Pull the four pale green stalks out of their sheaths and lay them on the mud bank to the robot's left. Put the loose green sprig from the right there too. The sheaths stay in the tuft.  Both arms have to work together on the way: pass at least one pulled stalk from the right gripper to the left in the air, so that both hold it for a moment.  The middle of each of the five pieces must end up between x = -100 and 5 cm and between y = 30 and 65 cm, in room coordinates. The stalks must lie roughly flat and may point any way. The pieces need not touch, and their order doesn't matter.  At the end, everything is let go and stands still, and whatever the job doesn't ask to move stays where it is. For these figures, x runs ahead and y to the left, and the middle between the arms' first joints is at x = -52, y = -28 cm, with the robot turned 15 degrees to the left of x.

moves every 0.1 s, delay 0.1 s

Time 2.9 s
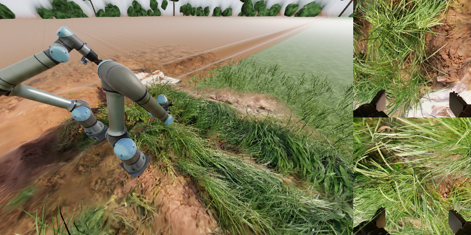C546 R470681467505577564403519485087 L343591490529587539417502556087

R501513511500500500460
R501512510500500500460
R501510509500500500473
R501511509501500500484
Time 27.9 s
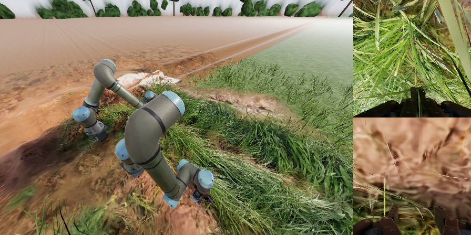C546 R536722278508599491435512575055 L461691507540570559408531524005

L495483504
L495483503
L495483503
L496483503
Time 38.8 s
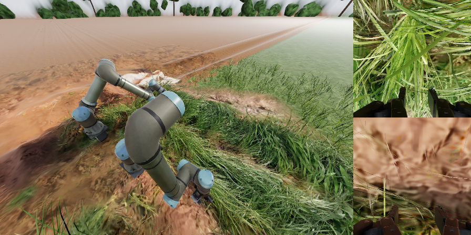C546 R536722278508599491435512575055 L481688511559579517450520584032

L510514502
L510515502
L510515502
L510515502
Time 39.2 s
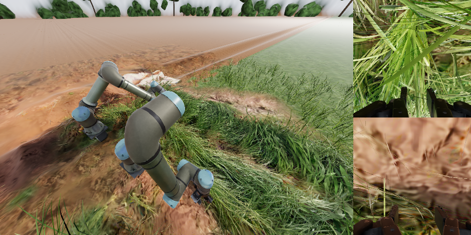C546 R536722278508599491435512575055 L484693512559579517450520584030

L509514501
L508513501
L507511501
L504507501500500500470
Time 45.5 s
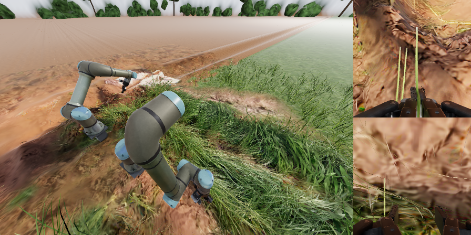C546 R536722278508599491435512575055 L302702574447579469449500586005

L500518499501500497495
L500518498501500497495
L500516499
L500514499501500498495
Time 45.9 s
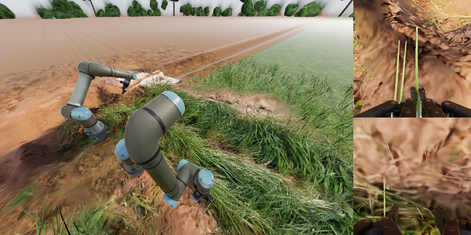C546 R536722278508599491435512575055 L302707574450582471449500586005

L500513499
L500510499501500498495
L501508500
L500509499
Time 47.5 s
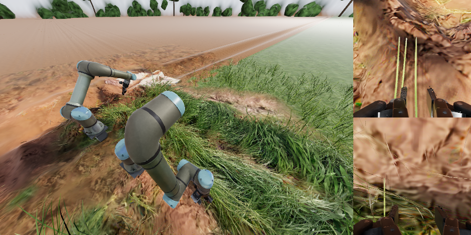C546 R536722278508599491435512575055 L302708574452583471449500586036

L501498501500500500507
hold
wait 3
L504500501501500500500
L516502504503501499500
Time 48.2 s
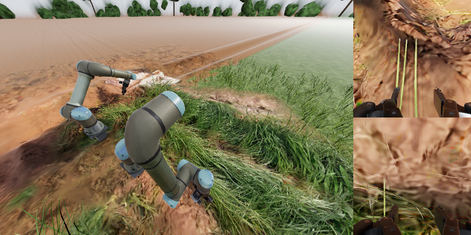C546 R536722278508599491435512575055 L302707574452583471449500586049

L533505507506502497500
L552507509509504495500
L568508510512505493500
L584508510514506491500
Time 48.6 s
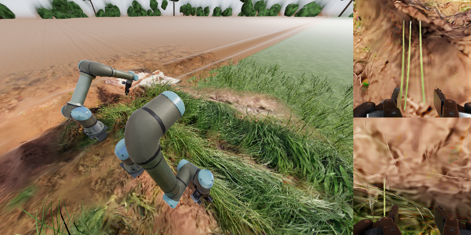C546 R536722278508599491435512575055 L316709576455587480452495587049

L599507507515507489500
L612505501516508487500
L623502493517509485500
L630498484517510483500
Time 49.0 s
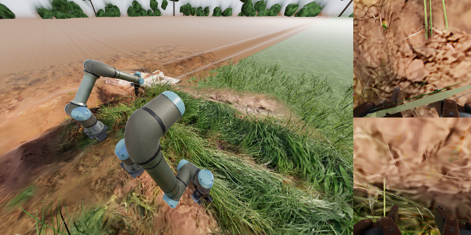C546 R536722278508599491435512575055 L353712578467595502458484590049

L636494473516510481500
L639490462514511478500
L638485449513512477500
L634479437511513476500
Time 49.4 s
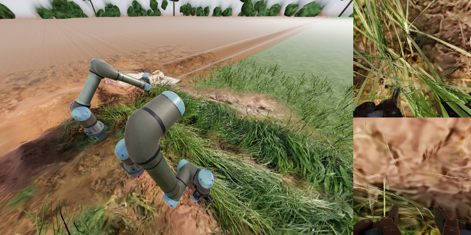C546 R536722278508599491435512575055 L404709567494597524465476591049

L627474426510513476500
L618471418507513475500
L607469411506513475500
L594467408504513476500
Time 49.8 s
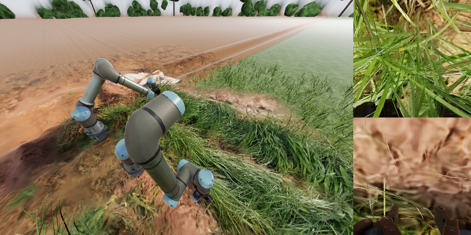C546 R536722278508599491435512575055 L450700540529590533473475593049

L580466407502513478500
L567467410500512480500
L553469417500511483500
L541472426500510485500
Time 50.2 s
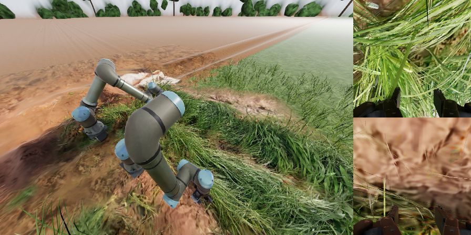C546 R536722278508599491435512575055 L479688506557577528482479596049

L529476439499508488500
L520482454499506491500
L511489472499503494500
L505495488500502497500
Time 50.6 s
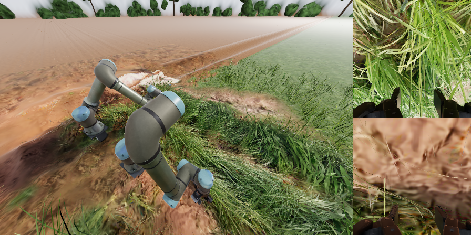C546 R536722278508599491435512575055 L490680485570568521488482598049

L501498497
hold
hold
hold
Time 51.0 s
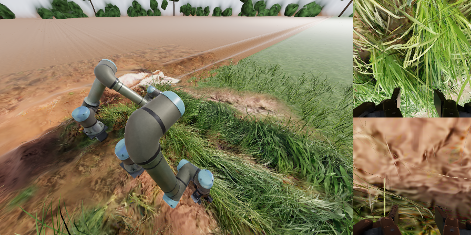C546 R536722278508599491435512575055 L490680483572567520489482598049

L504504502500500500480
L508508504500500500480
L511512505500500500480
L510513504
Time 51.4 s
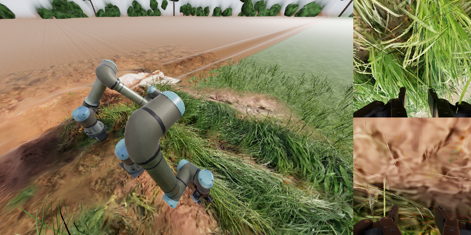C546 R536722278508599491435512575055 L492681483572566520489482598032

L511513504
L511512504
L511512505
L511513505
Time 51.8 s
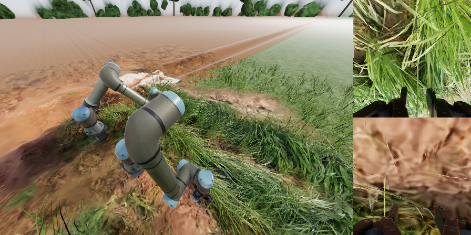C546 R536722278508599491435512575055 L496685485572566520489482598030

L511513505
L509512504
L507510503
L504506502500500501470
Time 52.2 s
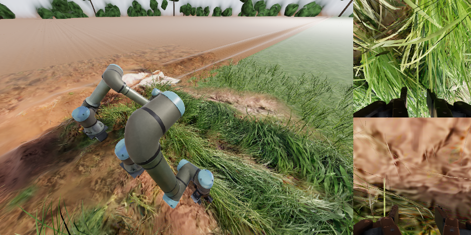C546 R536722278508599491435512575055 L500689486572566520489482598030

L501504501500500501470
L499502500500500501471
L500501500500500500487
L500501500500500500493
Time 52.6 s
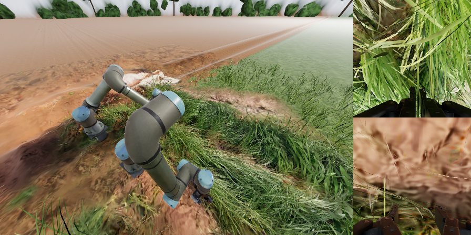C546 R536722278508599491435512575055 L501690486571567520489482598007

L500501501500500500493
L501495500500500500493
L503489499
L503489499
L505487498
L504487498
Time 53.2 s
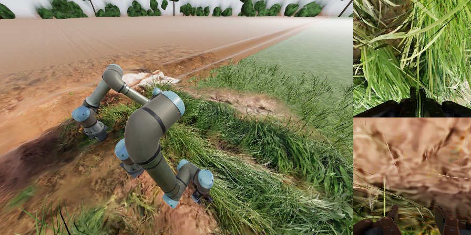C546 R536722278508599491435512575055 L502687486571567520489482598006

L506482497
L506482498
L506482497
L505483498
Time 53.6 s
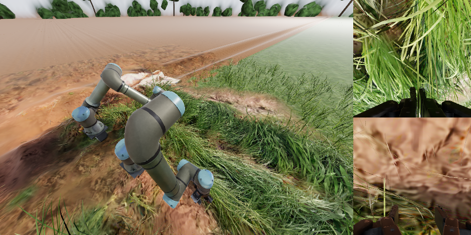C546 R536722278508599491435512575055 L503682485571567520489482598006

L505482497
L506482498
L506482497
L506482498
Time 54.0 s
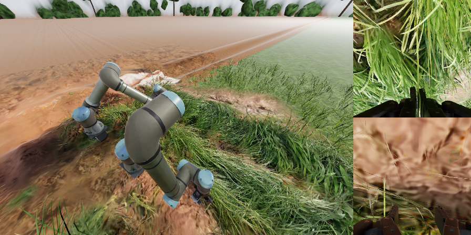C546 R536722278508599491435512575055 L505677485571567520489482598006

L505482497
L505482498
L505483497
L504488499
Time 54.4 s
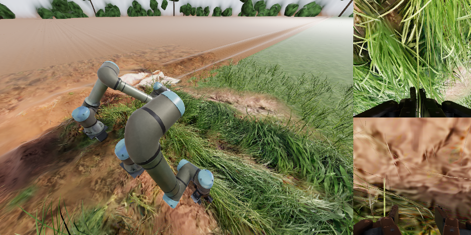C546 R536722278508599491435512575055 L507671484571567520489482598006

L502494499
L501498500
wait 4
L498500505500499501493
L490506521500497503493
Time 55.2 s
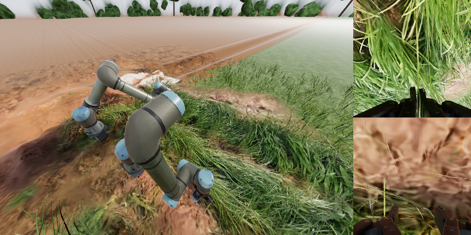C546 R536722278508599491435512575055 L508669484571567520489482598006

L478513545501495507493
L463521569502492511493
L448529587502490516493
L430535601501488519493
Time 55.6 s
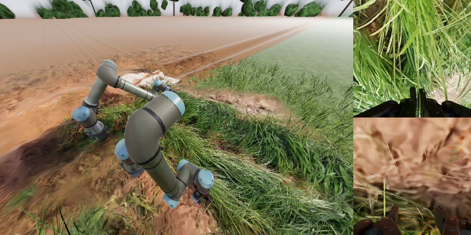C546 R536722278508599491435512575055 L498674501563574526484479597006

L412538610499487521493
L393539614498486523493
L427526572498491515493
L416525569497491517493
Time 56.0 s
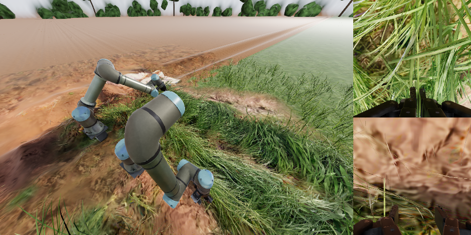C546 R536722278508599491435512575055 L467686540536587534474475593006

L391528574494490520493
L404524565495491517493
L399522554493491516493
L377522553490490518493
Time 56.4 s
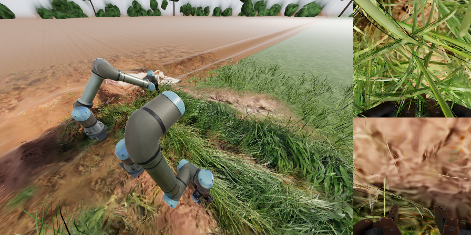C546 R536722278508599491435512575055 L434694564514594531469474592006

L392519546492491516493
L392516533491492514493
L375515527488491516493
L390512523489492513493
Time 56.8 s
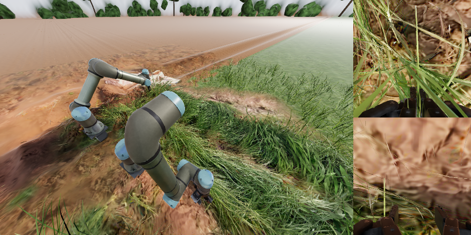C546 R536722278508599491435512575055 L392700580491597521464477591006

L398509513488493512493
L388507506486492512494
L354506502482490515494
L372503491483491511494
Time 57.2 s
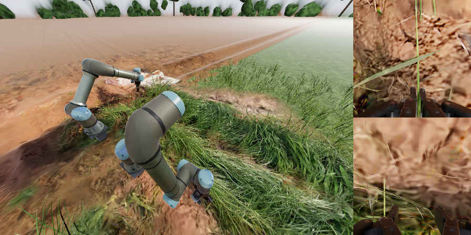C546 R536722278508599491435512575055 L348703585473596502457486589006

L391501486485493509494
L413500485487494506494
L437499487490496505494
L462500491493497502494
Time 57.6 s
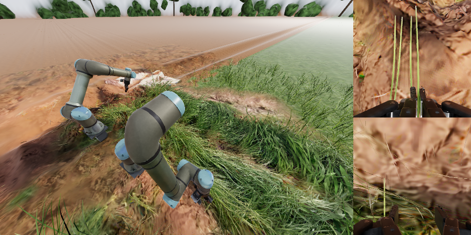C546 R536722278508599491435512575055 L310702581463591482450497587006

L484501495497499501494
L495502498
L499503499
hold
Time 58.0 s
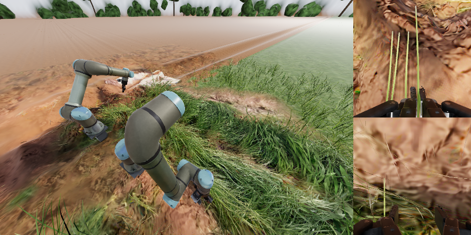C546 R536722278508599491435512575055 L303702579462590477449500586006

hold
L500507499500500499494
L500513499501500498494
L500517499502500497494
L500516499502500497495
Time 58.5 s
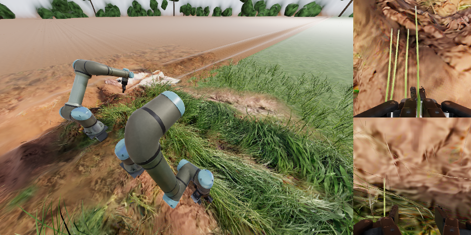C546 R536722278508599491435512575055 L303705580463591478449500586005

L500515499
L500514499501500498495
L500512500501500498495
L499509499
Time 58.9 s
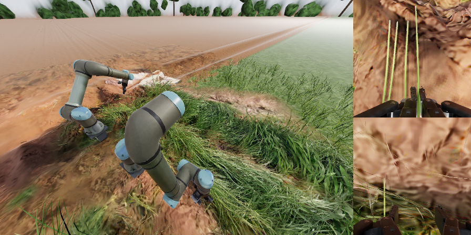C546 R536722278508599491435512575055 L303710580466592480449499586005

L499508499
L499509499
L500507499
L500504499500500499514
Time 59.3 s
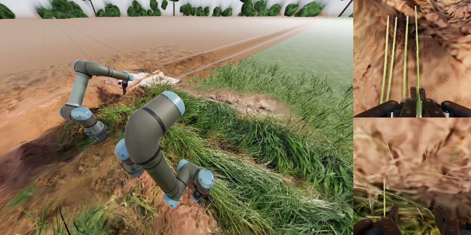C546 R536722278508599491435512575055 L303712580467592481449500586005

L500501499500500499511
L500500500500500500511
hold
L500493500
